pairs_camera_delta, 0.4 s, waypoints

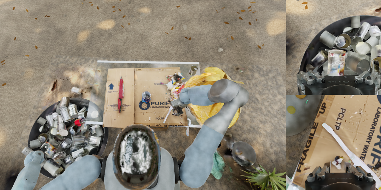R 242 142 1285, -9 47 88, -36 -84 41, 33. L -744 412 1245, -39 12 91, 58 -74 34, 97. Camera 1692, -2 -44 -90

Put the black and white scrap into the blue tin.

R: position x=-1 y=-1 z=+1 rotation rx=+0.1 ry=+0.3 rz=-0.2 grip=-17 | L: position x=+0 y=+0 z=+0 rotation rx=+0.0 ry=+0.1 rz=+0.0 grip=+1
